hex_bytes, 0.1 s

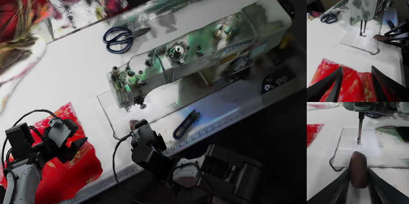R -44 1016 274, -39 55 74, 87 -4 49, 37. L -237 962 261, 56 58 59, 74 -2 -67, 60. Camera 1053, 0 93 35, 100 0 0

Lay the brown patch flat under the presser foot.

7F07DD8057FD7F97EFAB080080080080080080063E
